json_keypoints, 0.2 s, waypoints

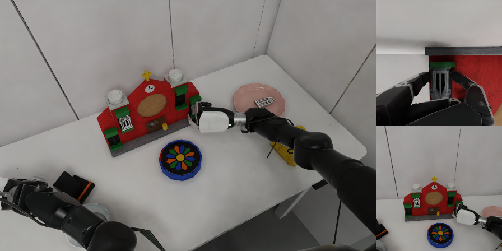R 631 -172 47, 95 1 -31, 0 100 1, 31, tips -8 125 177, -7 177 178, -9 118 108, -35 125 113, -59 129 105. L 626 412 30, 37 -33 -87, 65 76 -1, 47, tips 9 115 182, 9 185 180, 12 122 112, 39 125 116, 64 129 106. Camera 92 140 789, 53 -28 -80, -46 -89 0
{"right": {"points": [517.2, -172.5, 84.7, 631.2, -197.2, 46.9, 631.1, -146.4, 47.5], "thumb": [-8.1, 124.9, 176.7], "index": [-6.8, 177.5, 177.8], "middle": [-8.8, 118.3, 108.1], "ring": [-34.5, 125.3, 113.0], "little": [-58.8, 128.8, 105.5]}, "left": {"points": [581.8, 451.6, 134.2, 648.0, 437.8, 29.6, 604.9, 386.9, 30.3], "thumb": [9.2, 114.9, 182.2], "index": [8.8, 184.5, 179.8], "middle": [11.8, 121.5, 112.0], "ring": [39.0, 125.1, 115.5], "little": [64.0, 129.0, 105.7]}}

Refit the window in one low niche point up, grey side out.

{"right": {"points": [520.0, -170.0, 81.6, 632.8, -203.4, 42.2, 633.9, -140.1, 42.6], "thumb": [-8.6, 122.4, 177.3], "index": [-7.0, 178.7, 178.0]}, "left": {"points": [580.6, 452.6, 135.1, 649.6, 441.9, 31.0, 602.6, 386.4, 30.9], "thumb": [9.1, 115.3, 182.1], "index": [8.8, 184.3, 179.8]}}
